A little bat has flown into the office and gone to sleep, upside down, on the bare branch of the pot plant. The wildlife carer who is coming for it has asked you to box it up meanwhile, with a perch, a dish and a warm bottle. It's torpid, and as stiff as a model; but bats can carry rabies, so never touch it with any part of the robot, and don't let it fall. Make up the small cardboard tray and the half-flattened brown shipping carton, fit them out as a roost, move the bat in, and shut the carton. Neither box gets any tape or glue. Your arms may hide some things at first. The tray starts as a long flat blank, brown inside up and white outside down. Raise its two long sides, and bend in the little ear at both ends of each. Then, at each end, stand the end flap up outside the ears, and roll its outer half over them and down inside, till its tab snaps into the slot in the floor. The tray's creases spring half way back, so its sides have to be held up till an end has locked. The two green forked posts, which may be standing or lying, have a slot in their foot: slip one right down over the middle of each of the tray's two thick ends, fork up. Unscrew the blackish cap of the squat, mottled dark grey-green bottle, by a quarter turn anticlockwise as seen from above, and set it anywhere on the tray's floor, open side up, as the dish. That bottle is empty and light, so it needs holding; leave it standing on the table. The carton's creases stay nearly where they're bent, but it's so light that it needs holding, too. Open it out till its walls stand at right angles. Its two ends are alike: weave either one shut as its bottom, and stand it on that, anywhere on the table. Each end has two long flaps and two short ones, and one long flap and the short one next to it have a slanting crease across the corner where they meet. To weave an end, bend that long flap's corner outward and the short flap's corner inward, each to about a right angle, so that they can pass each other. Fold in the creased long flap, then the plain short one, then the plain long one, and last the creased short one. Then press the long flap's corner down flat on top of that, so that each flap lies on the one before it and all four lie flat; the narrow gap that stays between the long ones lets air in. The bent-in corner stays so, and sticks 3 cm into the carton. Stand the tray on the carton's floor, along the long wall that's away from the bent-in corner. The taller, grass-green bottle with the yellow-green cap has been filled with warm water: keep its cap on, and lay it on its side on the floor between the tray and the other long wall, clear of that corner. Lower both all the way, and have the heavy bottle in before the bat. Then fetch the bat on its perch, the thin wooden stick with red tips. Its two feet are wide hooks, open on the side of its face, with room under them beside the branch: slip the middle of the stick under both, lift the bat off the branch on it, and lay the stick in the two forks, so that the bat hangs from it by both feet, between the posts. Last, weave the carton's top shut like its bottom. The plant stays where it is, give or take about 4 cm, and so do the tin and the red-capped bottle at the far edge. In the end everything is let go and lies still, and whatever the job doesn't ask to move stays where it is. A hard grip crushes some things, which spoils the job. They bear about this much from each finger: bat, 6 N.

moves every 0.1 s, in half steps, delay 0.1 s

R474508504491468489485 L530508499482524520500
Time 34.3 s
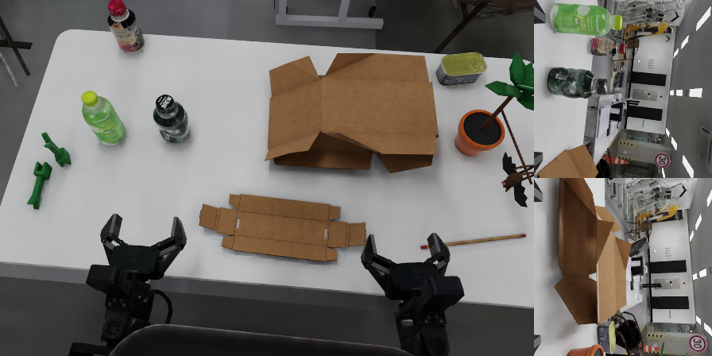C567 R560694306495514599600506504107e550650176 L446694314508500600599491492107e427649192

R450516507480436478485 L560516498461546538500
R453512510479426470460e647494527 L566506494462558544500e368462508
R449510513479426472467e645490553 L570504494466564543500e373468544
R445514511479422472460 L572508495470570541500
R447510515479424472464 L572502501473570537500
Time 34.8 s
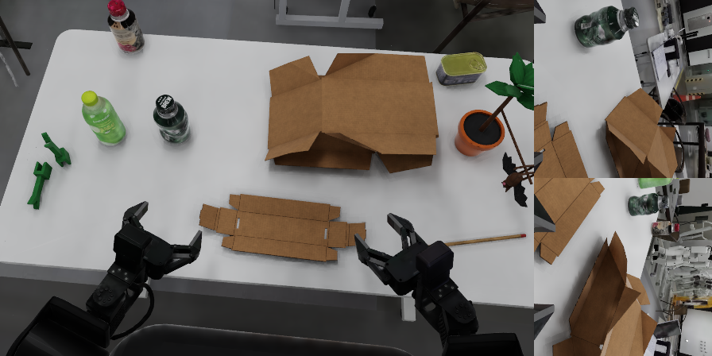C567 R547699306448536577582495558062e573649183 L461700313543540581585512448107e407643196

R453514516479426470460 L571502506477572532500
R451512519481426472460 L569498510478576528500
R453512518481426472472 L567500512480578522500
R455512518479426472489 L564502518484578518500
R478502520490458483500 L562504520485576513500
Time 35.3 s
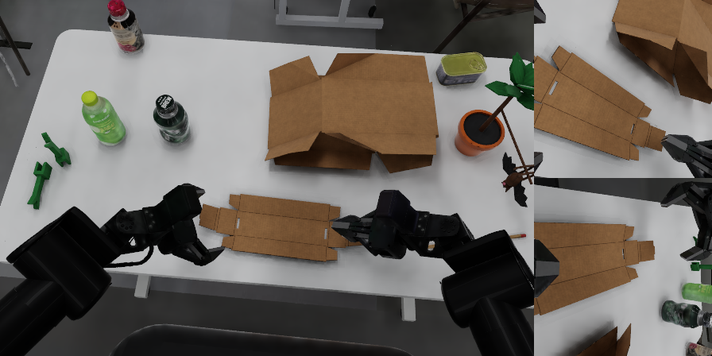C567 R532705307425563519524499597000e587646211 L480704309569568525528508404107e396641226

R490494521500490496500 L562502520485576507500
R494502503 L540496520494542503500
R494502499 L514492525502510502500
R494498501 L501498506
R494498501
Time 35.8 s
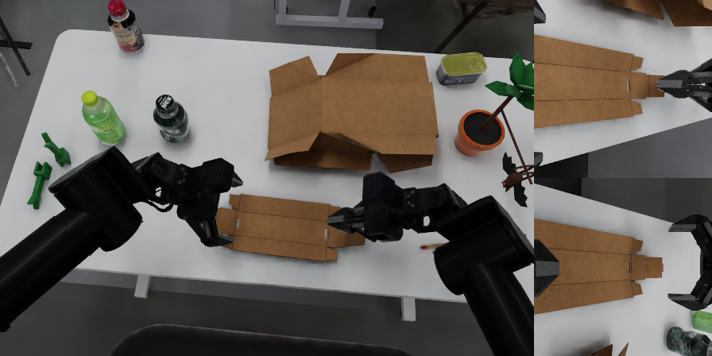C567 R531705309427567509513500599000e587644222 L489704312569572491487500401107e403639248

R494500501
hold
hold
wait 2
R466516503 L525518492514498501500
R432532508500500504500 L549536483530498499500
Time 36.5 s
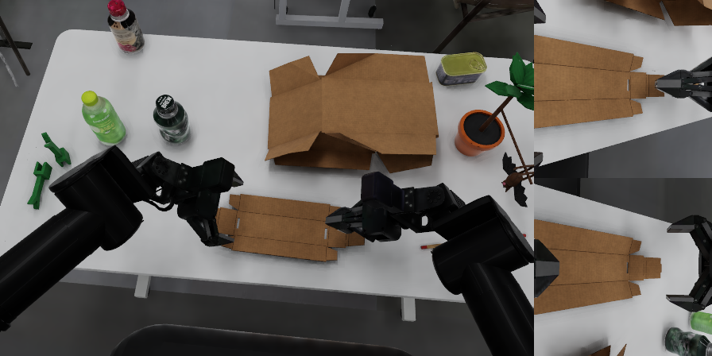C567 R530705309426567509513500599000e585644222 L490705312569573493488502401107e404640248

R410538506501498506500 L565544466532502497500
R414540508500498504500 L563546466530502497500
R414540508500498504500 L554548475528502497500
R417540510500500504500 L539556482524500498500
R446532505 L517542492512500499500
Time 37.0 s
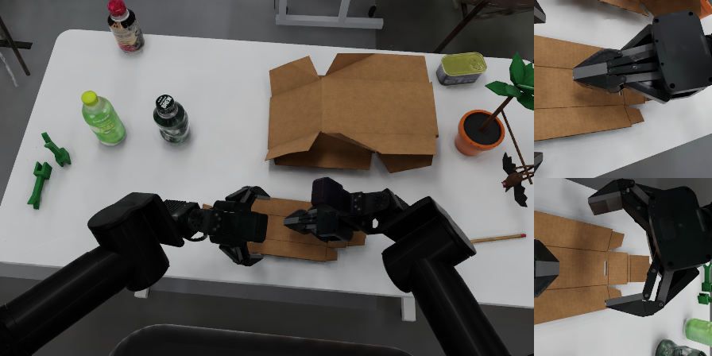C567 R509715312424564509512500599000e573647228 L503716309569570515488531406107e409645242

R474526502 L506524497
R496520502 L501508506
R498514500 L502500504
R500510500e507492513
R500510500e509490515
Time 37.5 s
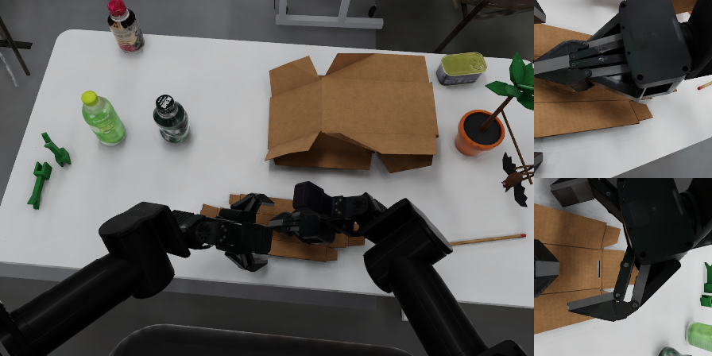C567 R502720312423563510513500599000e567648232 L504721308569570516488534407107e411646242

R512514499
R518516500
R516512501
R514512499
R512512497
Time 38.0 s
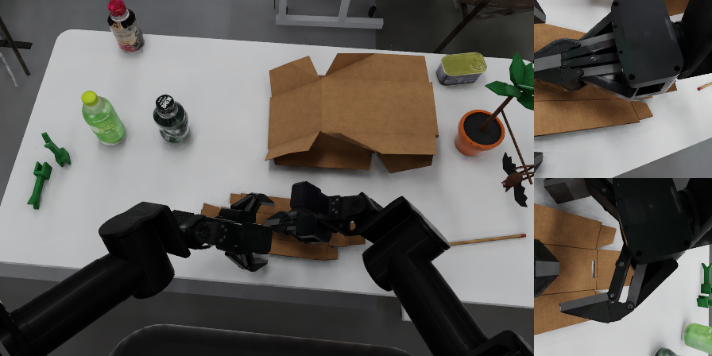C567 R502720313422562509512499599000e568646234 L504721308569570517488534407107e411646242

R514512497
R512512497
R512512497
R512512495
R512512495
R512512497
R512512497
R512512495
R512512495
R512512495
R512512495 L501502510
R512512495 L502502518
R512512495 L500498520
R512512495 L499490516
R512512495 L500484518
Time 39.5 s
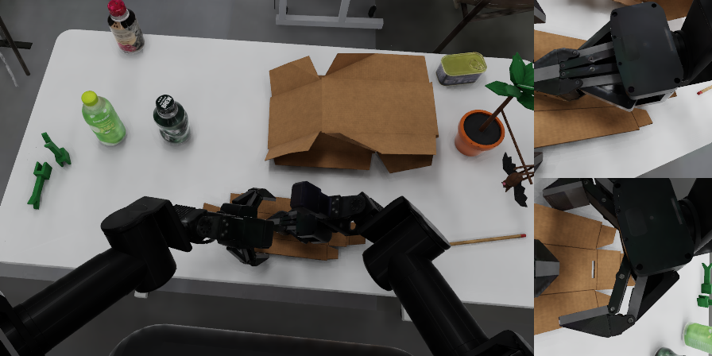C567 R502720313422562510512499599000e568646234 L505720311570570517488534407107e413646244

R512512495 L500480524
R512512495e513494507 L501484534
R511512493e515492507 L502488542
R513512493 L499514528466498505500
R513512493 L495536514432498508500
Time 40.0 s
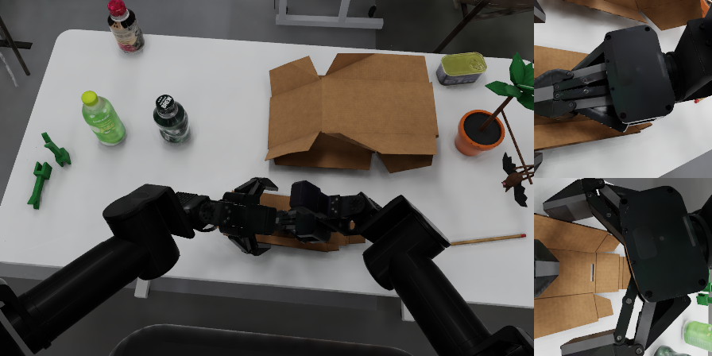C567 R501720313422562510512499599000e569646235 L506719315569571512487528405107e416645248

R513512493 L499526514440496507500
R513512493 L501514514456496506500
R511512493 L498508504480498504500
R511512493 L495504494
R511512493 L491496489502498502493
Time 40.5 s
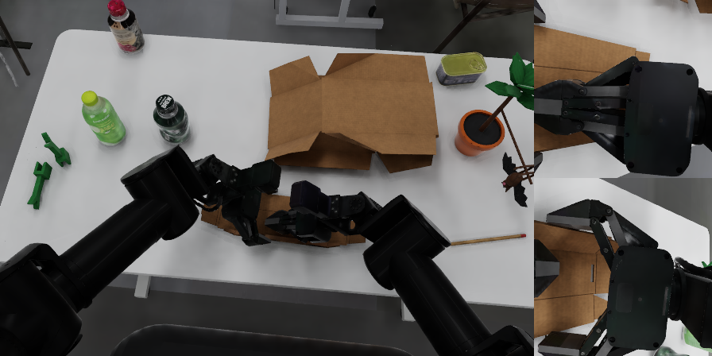C567 R502720313422562510512499599000e569646235 L506723315566573484487490401107e428643258

R511512493 L487490489502498500493
R511512493e515492507 L486484495510500499485
R511512493e515492507 L484482497516498499488
R511512493 L484488495512498499479
R511512493 L483494493506498499484
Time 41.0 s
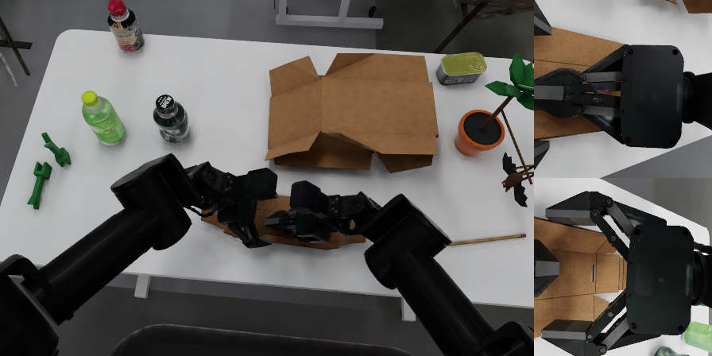C567 R501720313422562510512499599000e570645236 L504720313567574490487498401090e421644254

R511506493 L484502495502498500477
R511500493 L484508499500498502484
R529468491 L486508501500498502478
R541436492 L488506503500498502485
R552428499502500496514 L490504501498500500491
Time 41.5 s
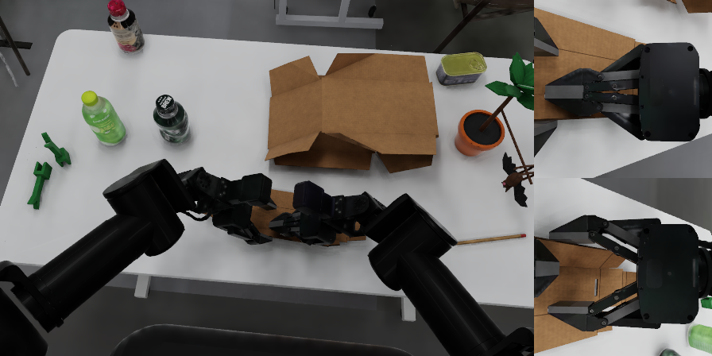C567 R505717311424564509512501599000e575644234 L502720312567574492487500401058e418644252

R554440497501500490508 L492502501
R564468494497500472523 L494502503
R574490491496498456517 L496502502
R574498491497498450532 L496502502
R574504491495498448523 L496502500
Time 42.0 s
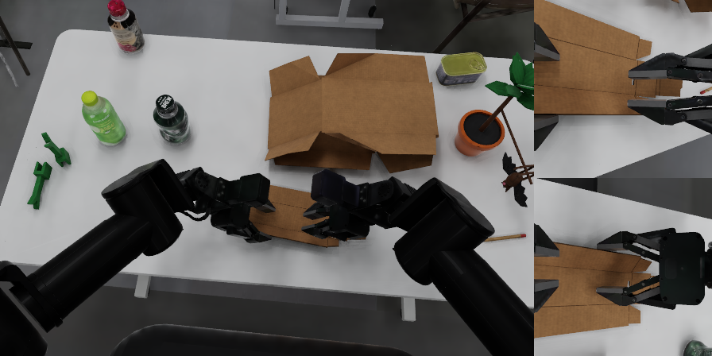C567 R522710310442581507513501599027e588640231 L501720312567574491487500401052e418644252

R573506489495496448534
R573506489495496448523
R541504492497498470514
R508500497499498494500
hold
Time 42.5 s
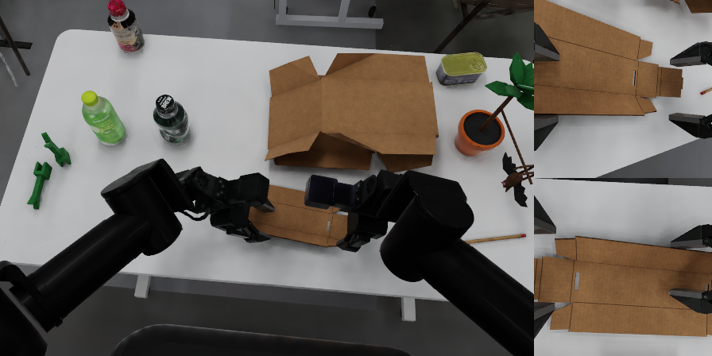C567 R538711308476597503513500599064e591635236 L501720312567574491487500401052e418644252

hold
hold
hold
hold
hold
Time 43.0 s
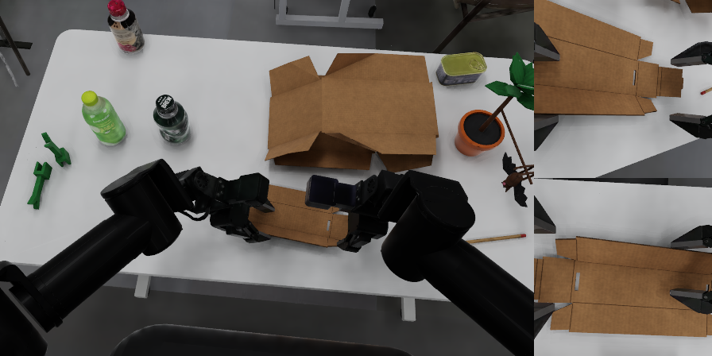C567 R538711308476597503512500599065e591635236 L501720312567574491487500401052e418644252

hold
hold
R461498514504502520478 L509504507504502500518
R422496527508504541477 L515506515508506499518
R404496531507506550461 L522506518508508499530
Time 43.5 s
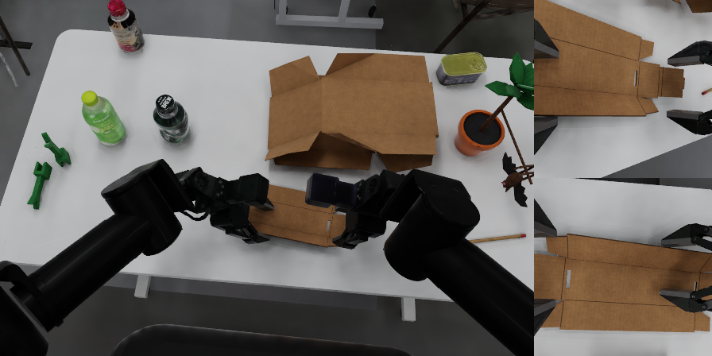C567 R533711310467594505513499599052e590636235 L502721313567574492486501401062e419644253

R400498529507506550473 L524506518508508499521
R402504531507508550466 L524508518510508499531
R404510527505508552478 L524508518510510499522
R409530520505506552490 L515504513504506500514
R415548516507506550500 L509498507
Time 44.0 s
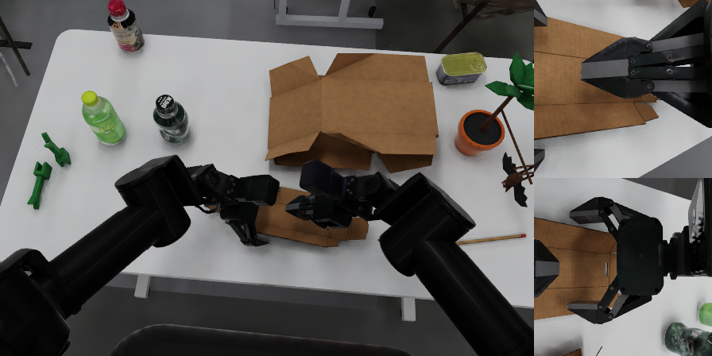C567 R510711318429569514518498598000e579642235 L506723317567574492479508402105e425643257

R444548507501506528500 L504498502
R468534503497504506500
R481512508
R484508501
R488508499
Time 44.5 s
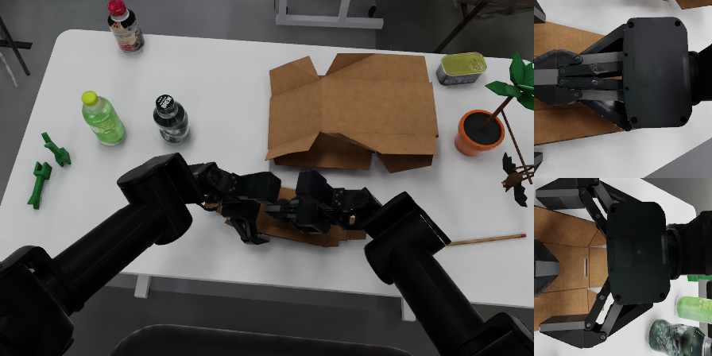C567 R502720320420557518522500598000e566644240 L507723317567574492479508403107e426643258

R488508499
R490510497
R489514495
R491514493 L503494512
R493514491e499494508 L504488524496500500500
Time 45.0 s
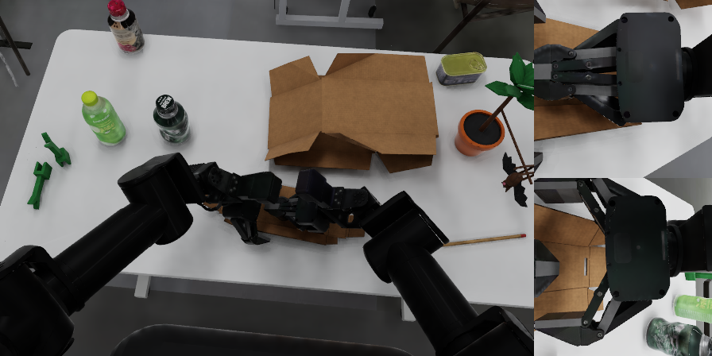C567 R501720321419555518521499598000e564643242 L507723318567574492479508403107e427643259

R493514489e503496508 L507486530
R501514488 L507488532
R505512489 L504496522492498503500e523480530
R505512489 L501504514482498504500e534476537
R505514489 L501508508480502506500
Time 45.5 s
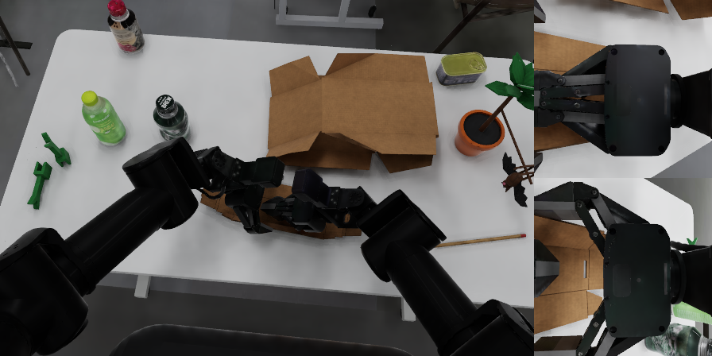C567 R499720321419555518521499598000e564642243 L508722322566574486479500402107e432640264

R505512489 L501508510480500506500
R503512490 L503502508488498503500
R503512492 L503498508
R503512492
R503512492
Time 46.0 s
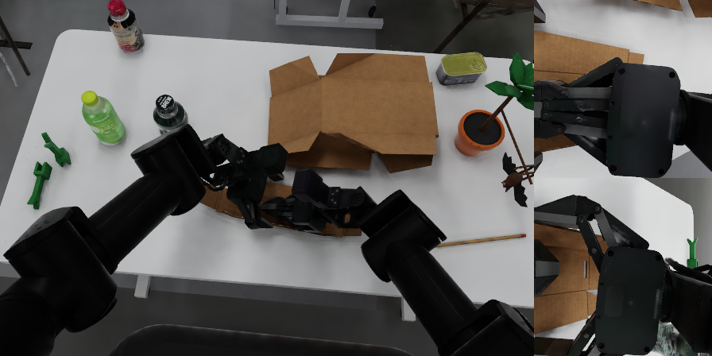C567 R499720321419555518521499598000e564642243 L508723322564574478479489403107e441636270

R503512492
R503512492
R503512492
R503512492
R503512492
R503512492
R503512492
R503512492
R503512492
R503512492 L500504504
R503512492 L501508506
R503512492 L500510504
R503512492 L500512500
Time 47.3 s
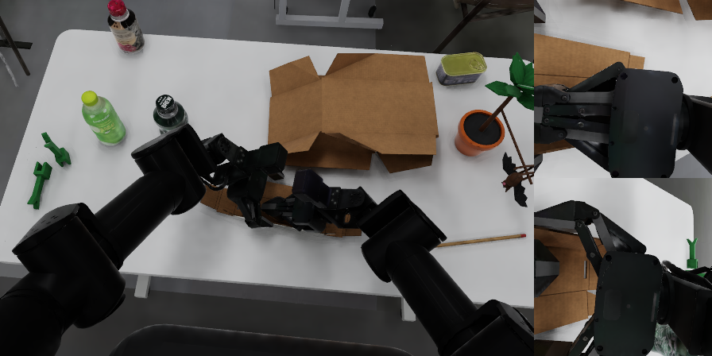C567 R499720321418555518521499598000e564642243 L508724323564573478479489403107e444634271

R503512492 L500510496
R503512492 L499506494
R503512492 L497504492
R503512492 L497504486
R503512492 L497504484
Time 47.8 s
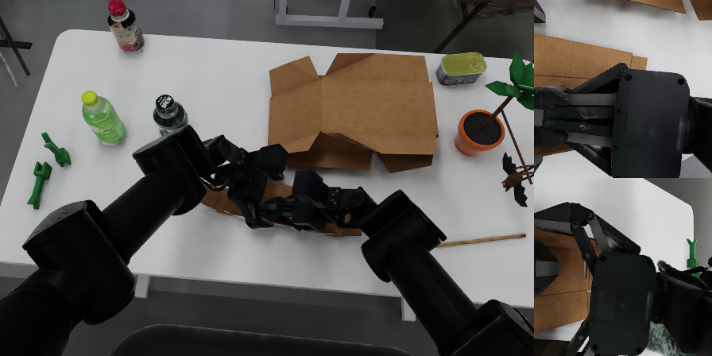C567 R499720321418555518521499598000e564642243 L508725323564574479480489403107e446634271

R503512492 L495506484
R503512492 L497504490
R503512492 L497504492
R503512492 L497502494500502500500
R503512492 L497502494
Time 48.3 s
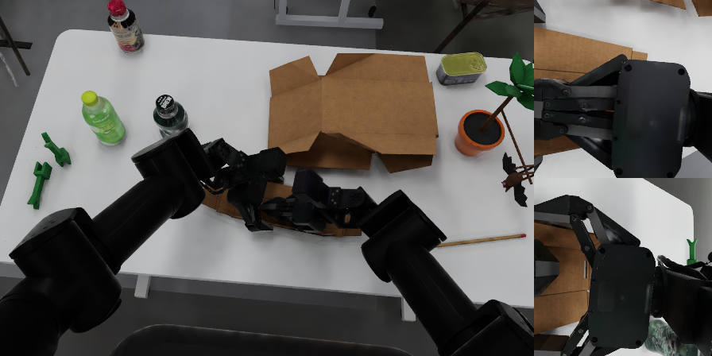C567 R499720321418555518521499598000e564642243 L508725322564574479480490403107e442636269

R503512492 L497500492502500500500e474502498
R503512492 L497498492e468502499
R503512492 L491500491504504504500
R503512492 L491500495
R503512492 L491498495502502500495
